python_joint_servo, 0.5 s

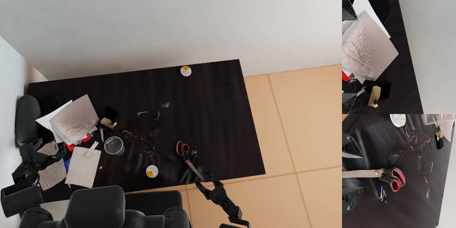R joints 57 -17 -33 -107 -15 -13 55, 197 -370 60, 68 51 -53, 60 -80 0, 50. L joints 23 12 27 -154 -5 72 -47, 373 322 209, 78 -23 -58, -28 -96 0, 108. Camera 117 -212 1386, 30 -1 -95, -3 -100 0
right.servo_j([0.989, -0.292, -0.582, -1.864, -0.255, -0.229, 0.956])
right.gripper.move(0.050)
left.servo_j([0.397, 0.214, 0.476, -2.689, -0.091, 1.248, -0.825])
left.gripper.move(0.108)

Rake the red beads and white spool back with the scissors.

right.servo_j([0.930, -0.296, -0.520, -1.837, -0.206, -0.214, 0.914])
right.gripper.move(0.036)
